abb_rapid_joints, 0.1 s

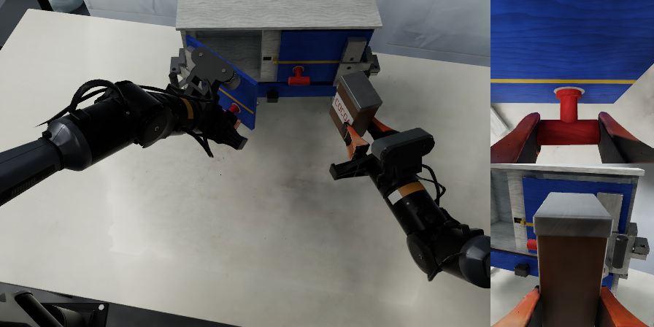R joints 10 94 -24 -13 -57 6, 377 -147 193, 89 45 -12, 45 -89 -1, 38. L joints -33 90 -62 3 27 0, 379 83 169, 55 -35 -76, -55 -84 -1, 40. Camera 6 -3 704, 47 6 -88, 14 -99 1
T_ROB_R: MoveAbsJ [9.9,94.3,-24.2,-13.4,-57.0,6.0], vmax, fine, tool0;
T_ROB_R: g_MoveTo 38.0;
T_ROB_L: MoveAbsJ [-33.3,90.3,-61.7,3.5,26.6,-0.4], vmax, fine, tool0;
T_ROB_L: g_MoveTo 39.6;

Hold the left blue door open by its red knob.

T_ROB_R: g_MoveTo 24.4;
T_ROB_L: MoveAbsJ [-24.9,87.1,-57.5,-23.7,28.4,39.5], vmax, fine, tool0;
T_ROB_L: g_MoveTo 35.1;
